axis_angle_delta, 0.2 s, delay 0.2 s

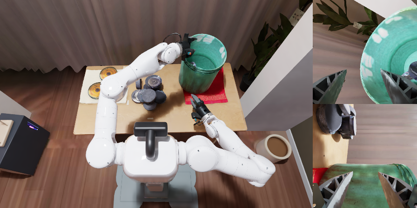R 418 -245 189, 88 46 -7, 6 3 100, 45. L 631 -243 439, 60 -72 -35, -46 5 -89, 58. Camera -191 -34 1238, 47 1 -88, 0 -100 -2

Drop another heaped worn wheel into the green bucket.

right position: -0.2 2.8 -1.0; rotation: -0.96 0.16 -0.22 2.6; gripper: 5.3
left position: -2.1 4.8 -1.4; rotation: -0.12 0.82 0.57 6.9; gripper: 5.9
